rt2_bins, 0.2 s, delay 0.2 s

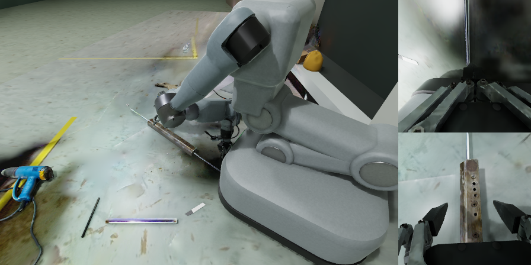R 613 -25 71, 54 -3 -84, -15 -99 -6, 79. L 86 58 70, -11 33 -94, -21 -93 -31, 0. Camera -209 740 877, 42 -65 -63, -84 -55 0

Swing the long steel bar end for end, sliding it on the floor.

0 129 127 121 128 128 128 56 129 128 121 128 128 128 255
